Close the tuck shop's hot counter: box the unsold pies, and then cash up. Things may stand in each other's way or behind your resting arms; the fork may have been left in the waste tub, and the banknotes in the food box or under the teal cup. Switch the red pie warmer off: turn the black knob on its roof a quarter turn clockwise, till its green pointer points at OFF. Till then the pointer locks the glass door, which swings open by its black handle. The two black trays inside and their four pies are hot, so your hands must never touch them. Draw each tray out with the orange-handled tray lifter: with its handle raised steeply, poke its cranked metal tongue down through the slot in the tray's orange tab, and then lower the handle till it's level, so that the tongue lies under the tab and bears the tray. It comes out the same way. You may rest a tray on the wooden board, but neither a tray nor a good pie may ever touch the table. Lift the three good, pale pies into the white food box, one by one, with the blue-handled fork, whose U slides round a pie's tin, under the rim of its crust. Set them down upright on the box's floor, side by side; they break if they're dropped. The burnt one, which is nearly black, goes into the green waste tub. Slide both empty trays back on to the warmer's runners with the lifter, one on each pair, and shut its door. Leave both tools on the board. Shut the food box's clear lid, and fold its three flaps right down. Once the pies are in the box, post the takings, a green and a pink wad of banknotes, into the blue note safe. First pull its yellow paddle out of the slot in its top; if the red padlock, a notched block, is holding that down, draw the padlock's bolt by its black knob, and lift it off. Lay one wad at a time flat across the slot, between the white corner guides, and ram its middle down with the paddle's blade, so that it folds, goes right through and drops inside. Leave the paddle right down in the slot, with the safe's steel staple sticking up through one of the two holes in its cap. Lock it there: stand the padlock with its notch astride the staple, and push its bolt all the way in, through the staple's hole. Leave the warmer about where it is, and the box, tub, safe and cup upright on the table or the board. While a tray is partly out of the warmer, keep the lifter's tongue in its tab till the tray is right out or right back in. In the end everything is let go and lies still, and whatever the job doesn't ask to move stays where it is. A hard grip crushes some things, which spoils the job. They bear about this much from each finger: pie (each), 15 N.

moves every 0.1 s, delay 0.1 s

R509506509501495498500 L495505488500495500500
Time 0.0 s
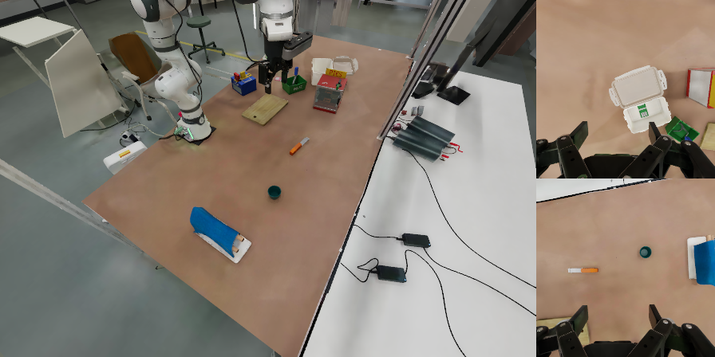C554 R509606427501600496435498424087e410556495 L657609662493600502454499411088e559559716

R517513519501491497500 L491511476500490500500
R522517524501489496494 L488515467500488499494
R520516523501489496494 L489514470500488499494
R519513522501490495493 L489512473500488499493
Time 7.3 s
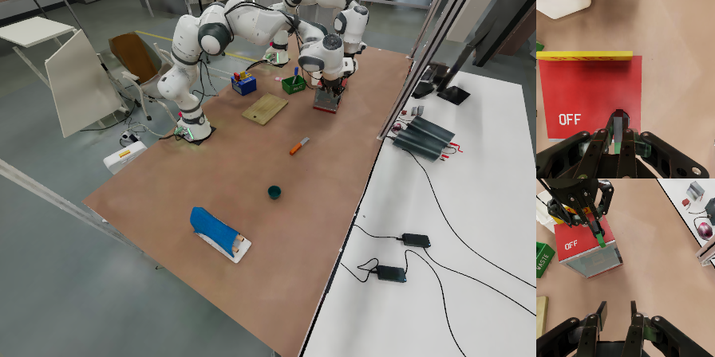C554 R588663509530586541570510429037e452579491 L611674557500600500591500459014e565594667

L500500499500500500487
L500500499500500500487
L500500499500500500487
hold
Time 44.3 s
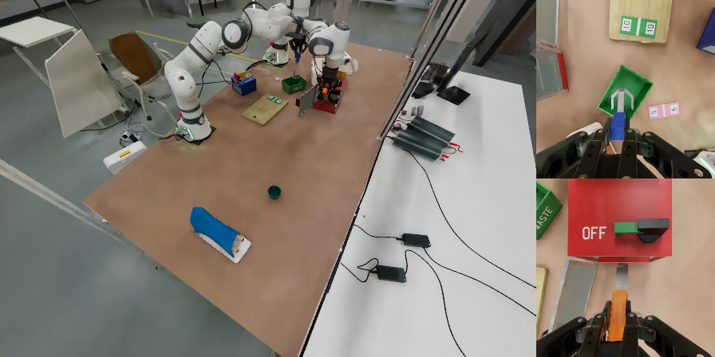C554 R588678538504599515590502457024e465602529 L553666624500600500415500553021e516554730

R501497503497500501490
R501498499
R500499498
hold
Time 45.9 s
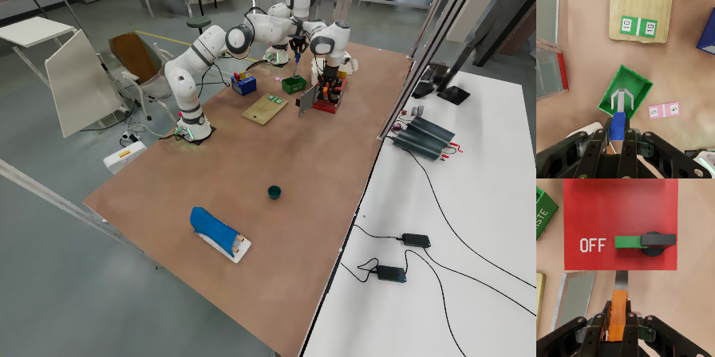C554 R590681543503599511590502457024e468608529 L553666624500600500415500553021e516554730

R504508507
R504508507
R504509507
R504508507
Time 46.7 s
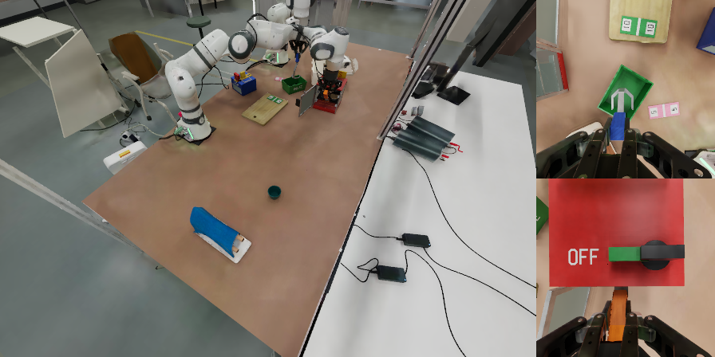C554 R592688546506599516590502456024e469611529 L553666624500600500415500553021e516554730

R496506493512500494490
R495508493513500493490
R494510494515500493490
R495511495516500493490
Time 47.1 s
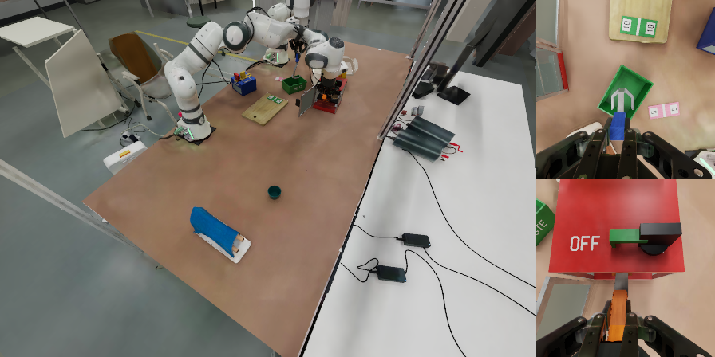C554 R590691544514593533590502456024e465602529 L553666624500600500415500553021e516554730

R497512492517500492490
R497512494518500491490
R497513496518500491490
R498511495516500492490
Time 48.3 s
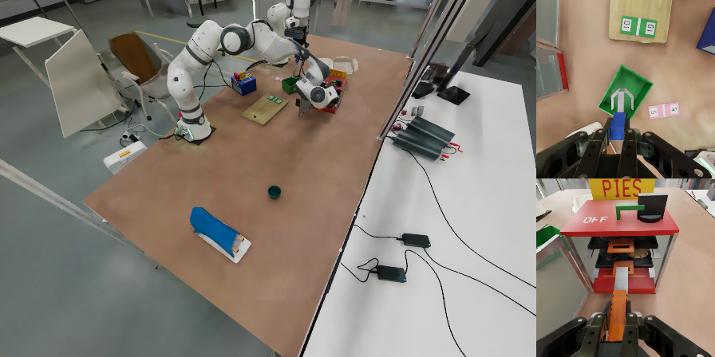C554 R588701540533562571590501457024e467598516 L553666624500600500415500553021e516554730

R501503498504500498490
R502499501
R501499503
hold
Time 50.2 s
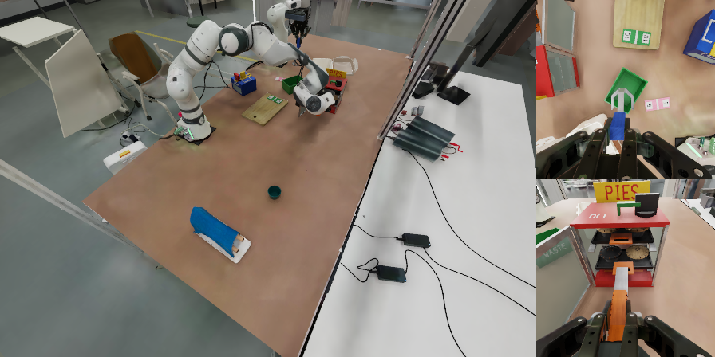C554 R584701531535559573590500457024e466596511 L553642623500600499415500553021e511556736

R493500488 L502474498500495500490
R491500481 L501461497500493500490
R493499487 L501474500501496500490
R492499484 L502483497501490499490
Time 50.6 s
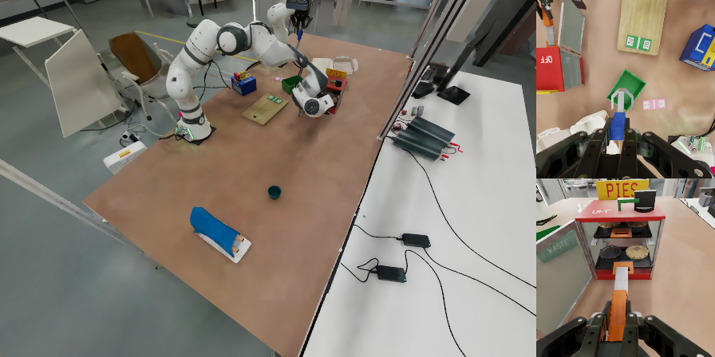C554 R581701525535559573590500457024e465594509 L553630623500600499412500547021e511556736

R489500480 L503482493501483500490
R485500471 L502480490501481500490
R485498470 L502486490501480500490
R486499473 L503498491501480499490
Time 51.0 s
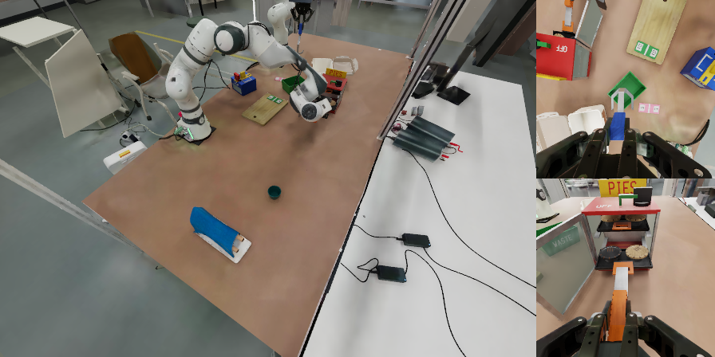C554 R576701515535559573590500457024e464592505 L553624620499600499402500521021e512556734

R487500474 L502499490500481499490
R486497473 L503499490500481500490
R486494472 L503500490500480500490
R490483479 L502501490501480500490
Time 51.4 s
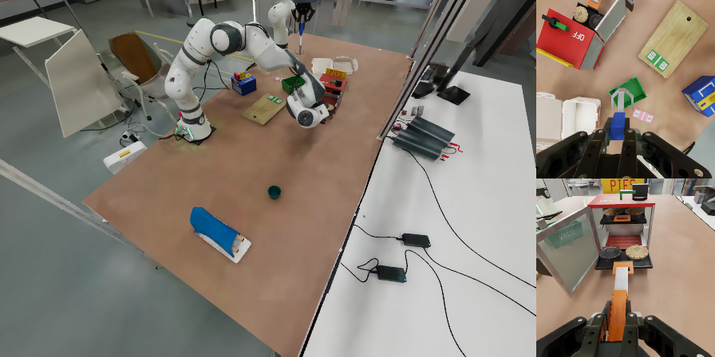C554 R571700504535559573590500457024e462590502 L554623617500600499400500492021e513555730

R493475486 L501500490501481500490
R498468495 L502500490500480500490
R499467498 L503500491500480500490
R500468499 L502500490500481500490
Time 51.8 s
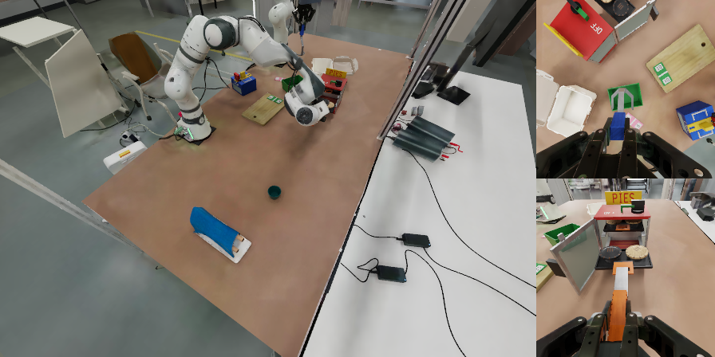C554 R570688500535559573590500457024e458584500 L555623613500600499407500464021e514555727

R500468498 L501500490500481500490
R499468498 L502500489500480500490
R500467499 L502501490500480500490
R499467500 L502500490500480500490
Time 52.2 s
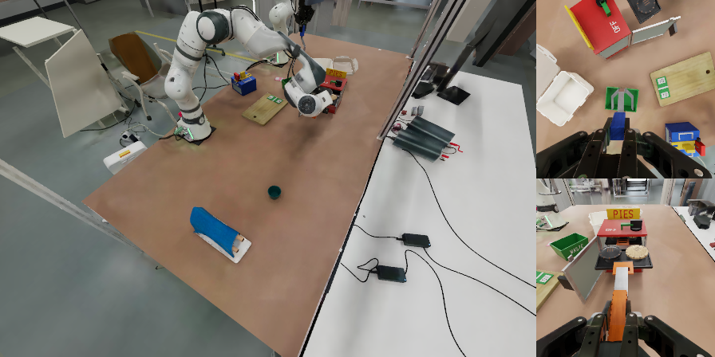C554 R570675500535559573590500457024e454579500 L555623610500600499421499439021e516555724

R498467501 L503500490501480499490
R492472507500501501490 L503500490501481499490
R486476514500503501490 L502500490500481500490
R480487521500504501490 L503500491500481500490
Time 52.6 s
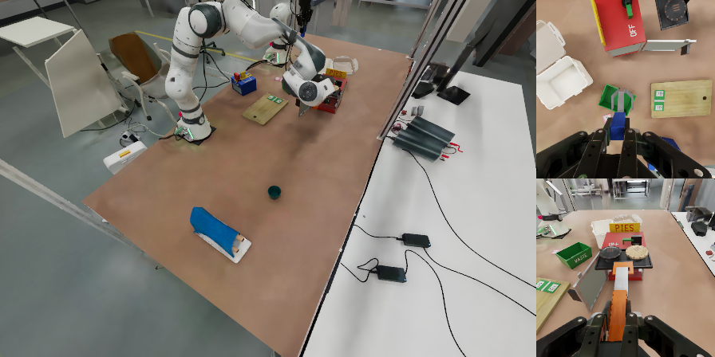C554 R568663503536558573590501456024e447573502 L555623606500600499442499419021e518554721

R477493522500504500490 L503500490500480500490
R476499522500504500490 L502501489500480500490
R477500522500504500490 L503500490500480499490
R478499524500504500490 L503500491501481499490
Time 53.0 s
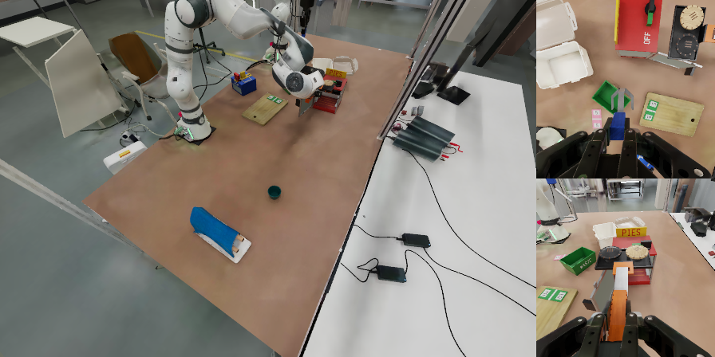C554 R559661512539558571587501451024e436565504 L556624603500600499468499405021e521554718

R478500524500504500490 L501500490501481499490
R478500523500505500490 L503500490500480500490
R477499523500504499490 L503500490500480500490
R478499523500504499490 L502499490500481500490
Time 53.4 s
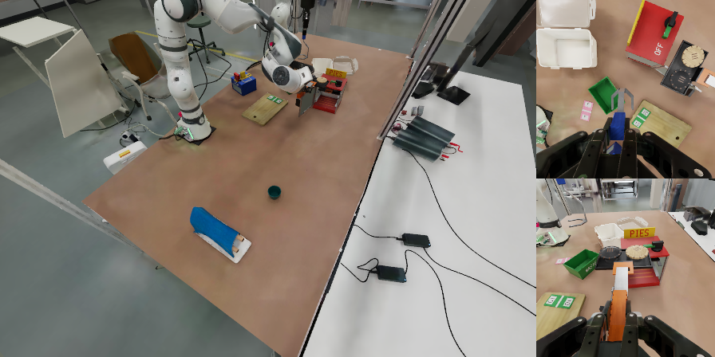C554 R550661523543558569584501446024e425559505 L556623600500600500497500400021e525554715

R478500523501504500490 L502500490500481500490
R479500523501505500490 L503500491500480500490
R479499524500504500490 L503500491500480499490
R478498523500504499490 L502500490500481499490
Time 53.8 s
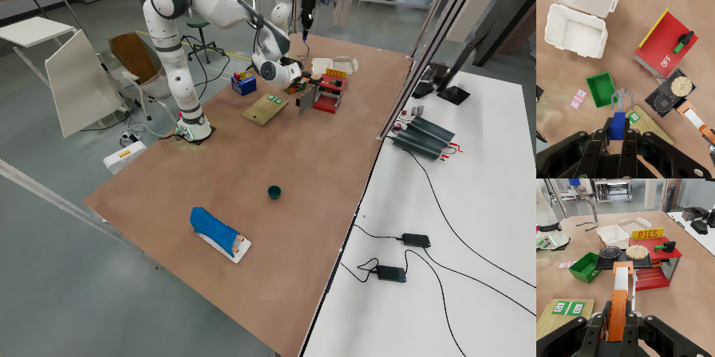C554 R541662533547558566581501442024e415556505 L557624597500600500526500403021e529555713

R480498521500504499490 L502500490500482500490
R488499512500503500490 L502500493500489500490
R491499511500502500490 L502499495500491500490
R493498510501502500490 L502499496500490499490
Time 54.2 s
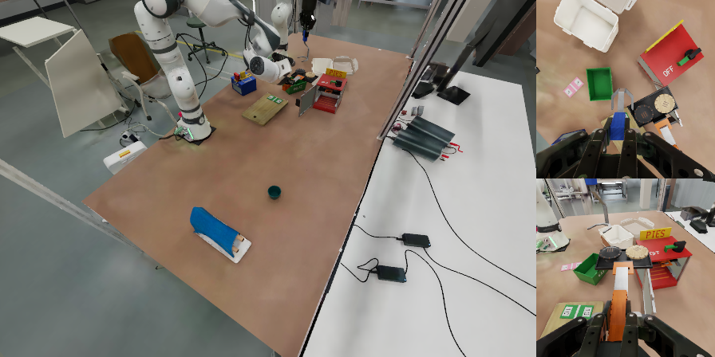C554 R534662539549558565579501439024e408555504 L557624594500600500544500410021e533555711

R490499511 L501499495500491500490
R492498509500502500490 L502500495500493500490
R496498506 L502500496500494500490
R498498504 L501499495500490499490
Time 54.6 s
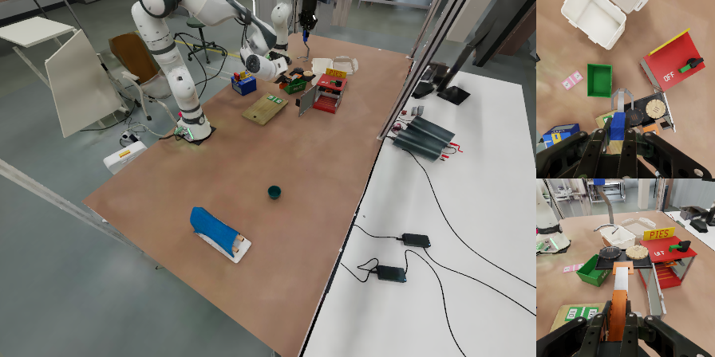C554 R531662543551558563578501437024e405554504 L558624593501600500554499416021e536555710

R500498502 L501500493500485500490
R502498499 L502500494500488500490
R502498499 L502500494500488500490
R502498500 L501499493500484500490
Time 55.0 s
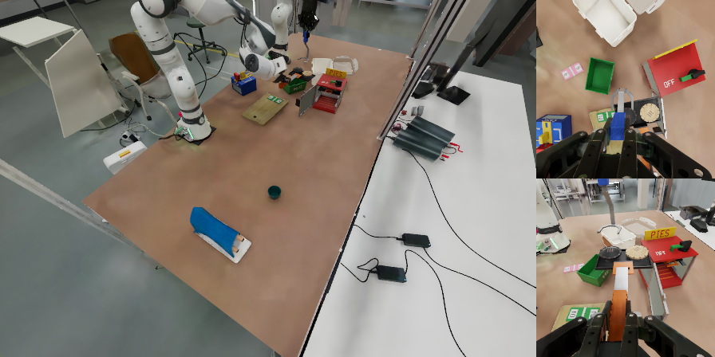C554 R530662544551558563578501437024e404554504 L558624591501600500569499427021e538556708

R502498500 L500499493500488500490
R501499500 L502500496501496500490
L502500499
hold
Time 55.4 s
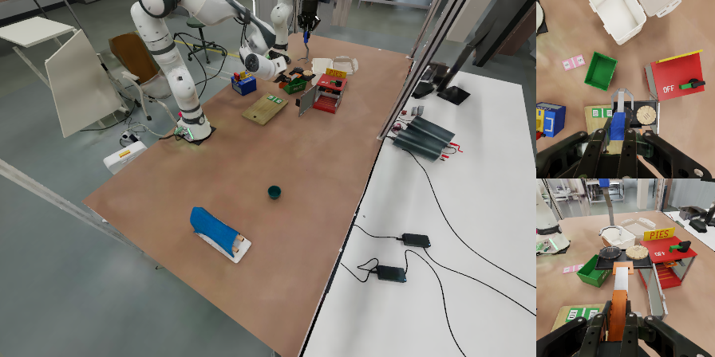C554 R531662543551558563577501437024e404554504 L558624589501600501576500435021e541556707

hold
L502500499
hold
hold
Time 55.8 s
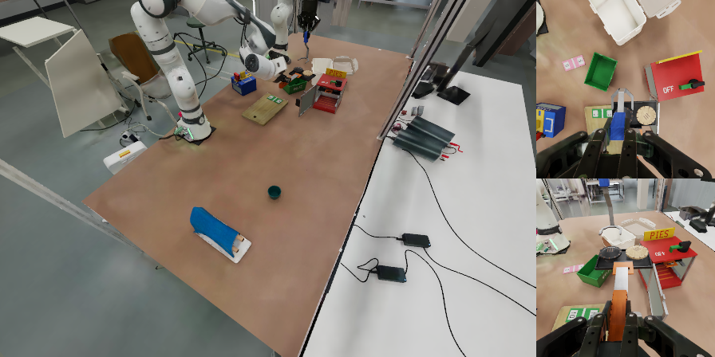C554 R531662544551558563577501437024e404554504 L558624589501600501576500435021e541557707

hold
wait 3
L499508500500499500490
L497516500500498500490
L496522499499498500490
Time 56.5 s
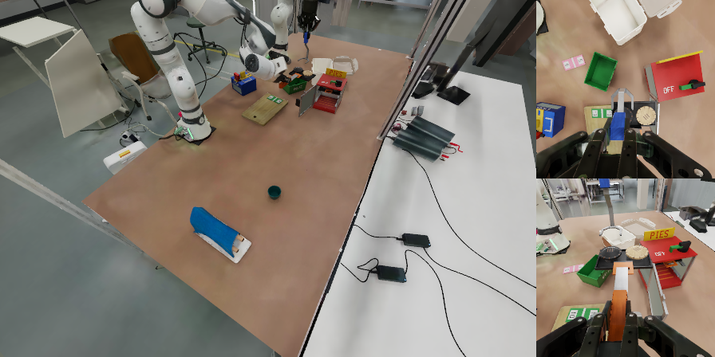C554 R531662544551558563577501437024e404554504 L558626589501600501577500436021e541557707

L496521499499498500490
L498517500
L499515500
L500508499
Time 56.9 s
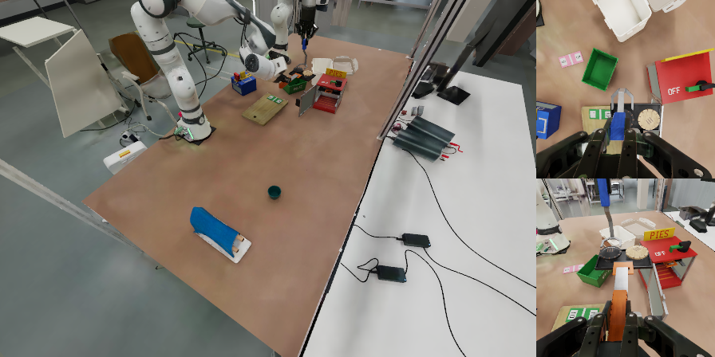C554 R531662544551558563577501437024e404554504 L557634589501600500578500437021e541557707

L500503499
L495500493
L490500486
L486501482
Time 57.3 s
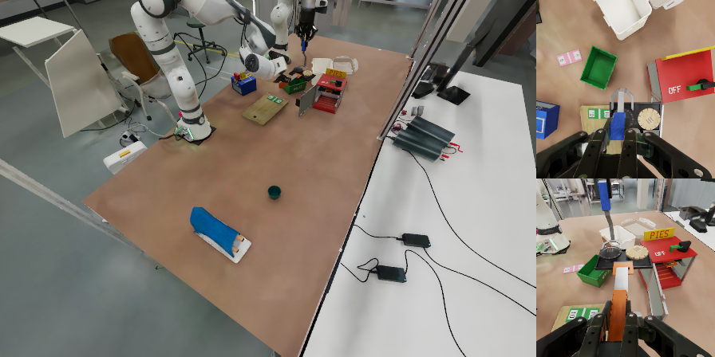C554 R531662544551558563577501437024e404554504 L554635586501600500578499437021e543558705

L488500483
L488500484
L487500484
L493500490
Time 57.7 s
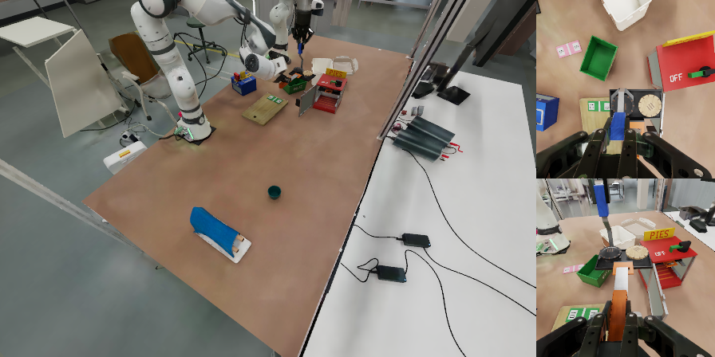C554 R531662544551558563577501437024e404554504 L549635579501600500578499437021e548560700

L500500497
L503499502
hold
L499494501
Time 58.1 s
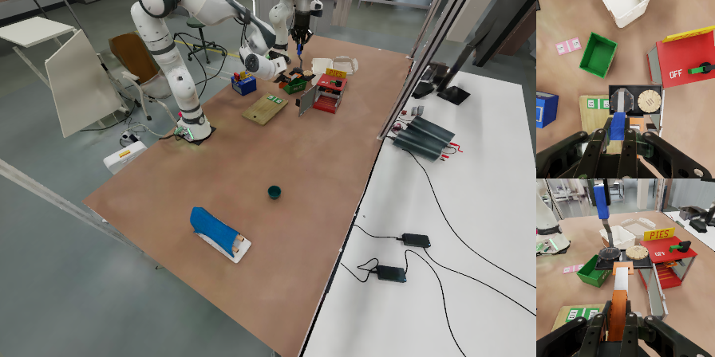C554 R531662544551558563577501437024e404554504 L549635578501600500578499438021e550561698

L499489501
L500480501
L500475501
L500472501
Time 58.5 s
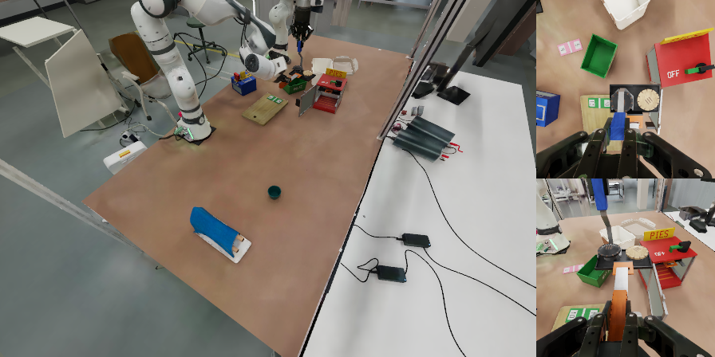C554 R531662544551558563577501437024e404554504 L549628578501600500578499438021e549561698

L499472501
L499484501
L499496500
L499504499
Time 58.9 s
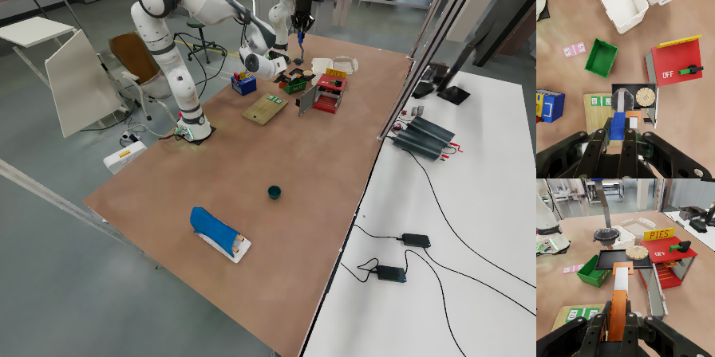C554 R531662544551558563577501437024e405554504 L549621579501600500578499437021e549561697

L499502499
L500499500
hold
hold
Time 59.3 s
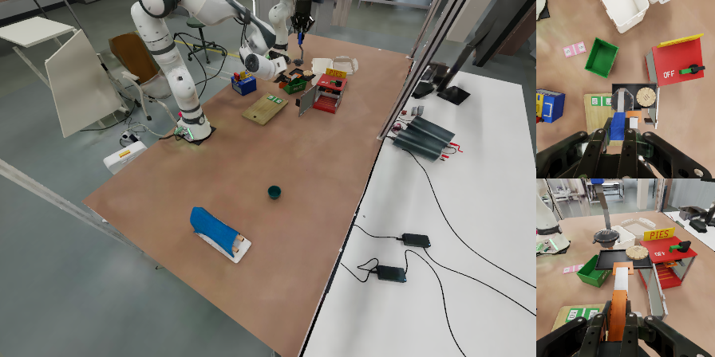C554 R531662544551558563577501437024e405554504 L549621578501600500578499437021e549561697

hold
hold
hold
L498501514500504500490
L497503528500508500490
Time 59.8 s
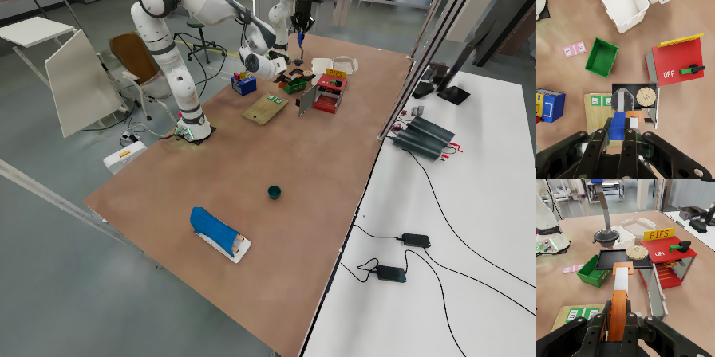C554 R531662544551558563577501437024e405554504 L548621580500600500576500435021e545560700

L497504537500509499490
L496505536499509499490
L495505533500509500490
L498506534500509500490
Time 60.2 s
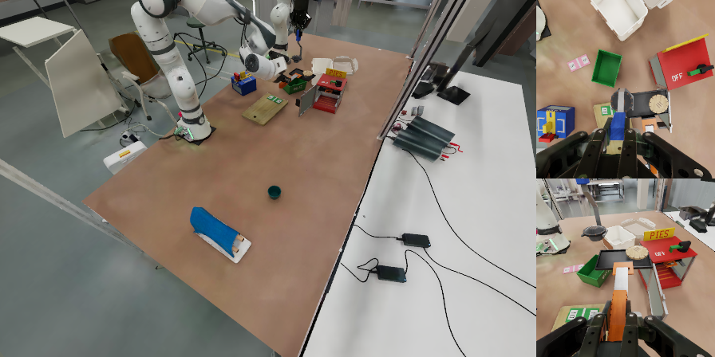C554 R531662544551558563577501437024e405554504 L547622594501600500567499426021e530555712

L496505534500509501490
L496506534499509501490
L497507534499510500490
L497508534500510500490
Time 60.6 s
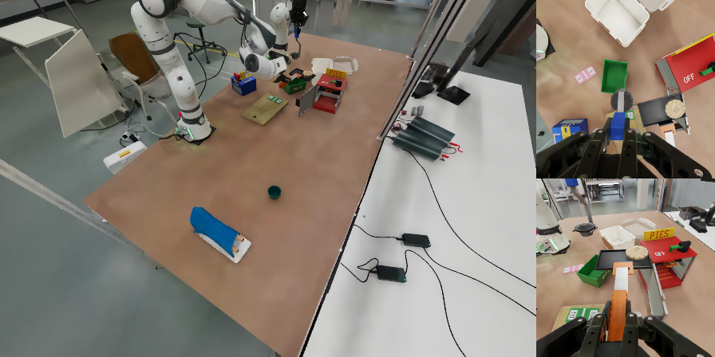C554 R531662544551558563577501437024e405554504 L546624608501600500556499417021e513556723

L497517530500508500490
L497524525500506500490
L498532514500504500490
L499534507
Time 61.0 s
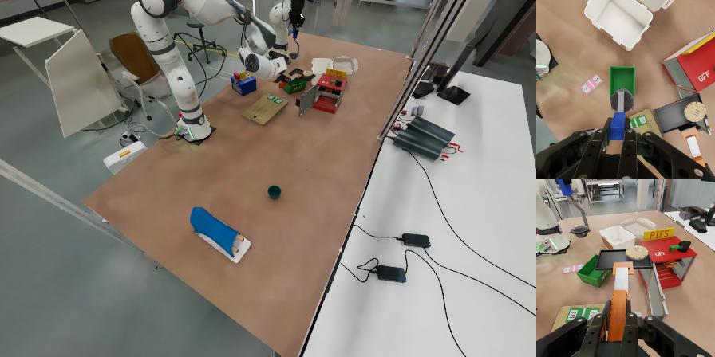C554 R531662544551558563577501437024e405554504 L545630618501600500548499412021e505557730

L501536501
L501537500
L500537499
L500536499
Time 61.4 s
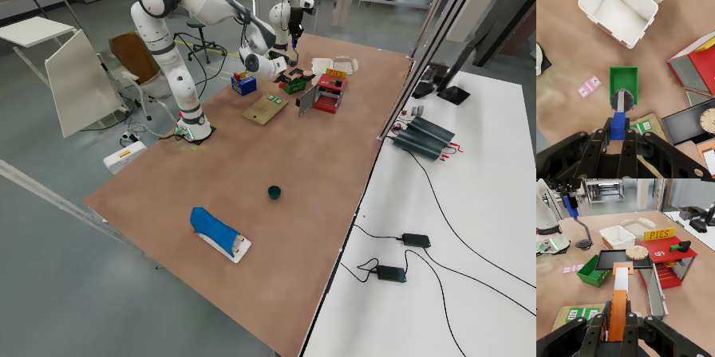C554 R531662544551558563577501437024e405554504 L545646619501600500547500412021e504558730

L500522499
L500519499
L500519499
L500525500
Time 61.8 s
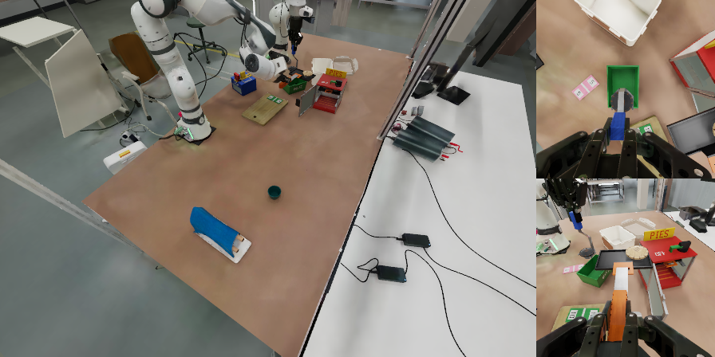C554 R531662544551558563577501437024e405554504 L545655619501600500547499412021e506557729

L500516499
L500509499
L499510500
L500514500
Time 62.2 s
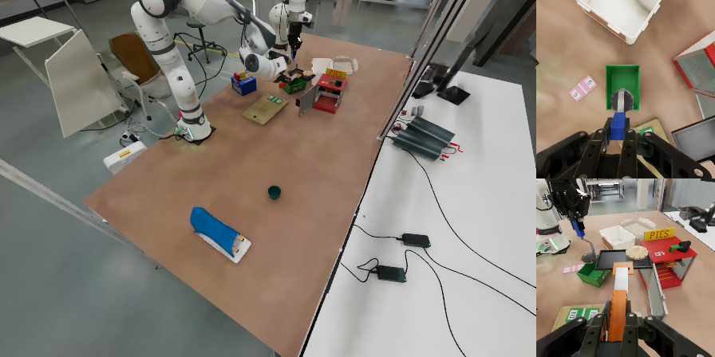C554 R531662544551558563577501437024e405554504 L545660619501600500547499412021e507557727

L501512500
L500509499
L500509500
L500510500
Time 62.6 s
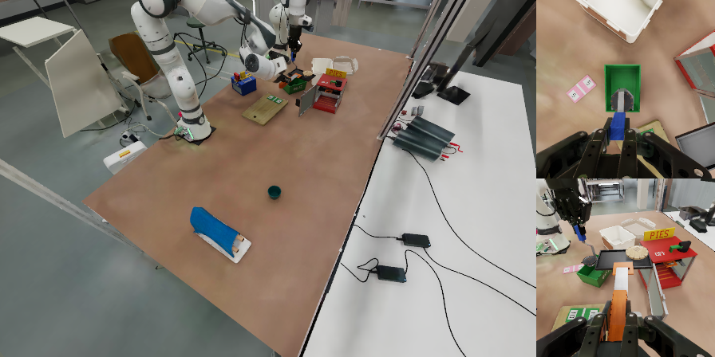C554 R531662544551558563577501437024e405554504 L545664619500600499547499412021e508556726

L501509500
L501506500
L500503500
hold
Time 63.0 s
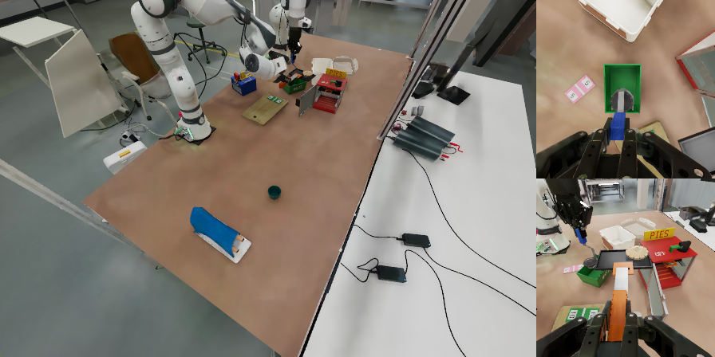C554 R531662544551558563577501437024e405554504 L545665619500600499547499412021e509556725

hold
L501511500
L501521500
L501530500
L501531500
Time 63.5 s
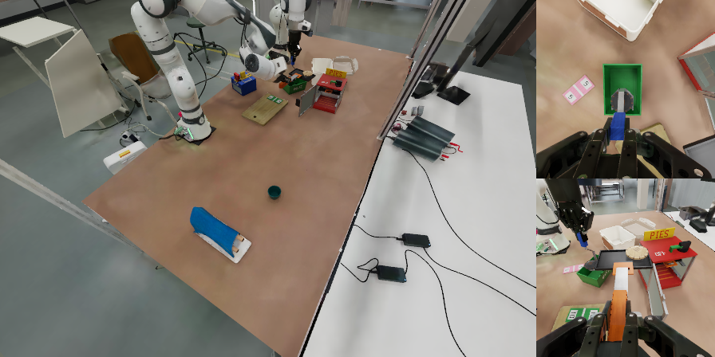C554 R531662544551558563577501437024e405554504 L545672619500600500547500412021e512556723

L500529499
L500529499
L501523499
L501517500
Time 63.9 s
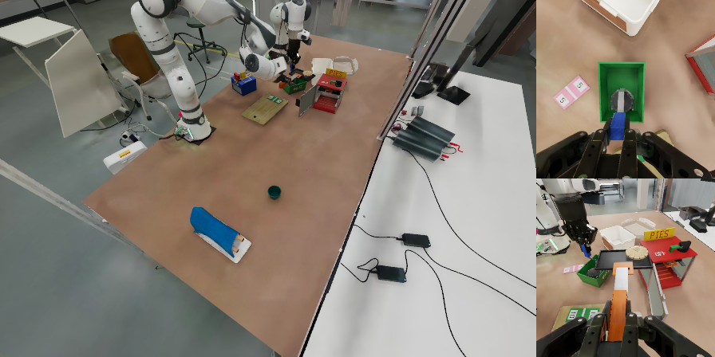C554 R531662544551558563577501437024e405554504 L545683619500600500547500412021e518555718

L500513500
L499513500
L500509500
L500504500
